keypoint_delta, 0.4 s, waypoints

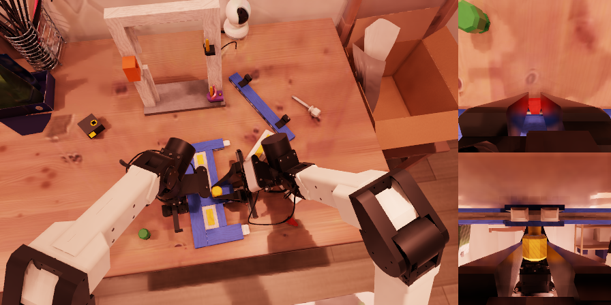R -25 707 205, -92 34 -19, 20 0 -98, 26. L -128 735 184, 0 100 1, -20 -1 98, 15. Camera 752, 0 91 40, 100 0 0

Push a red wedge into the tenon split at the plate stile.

R503511499510516484498516534 L499501499495500514501500485
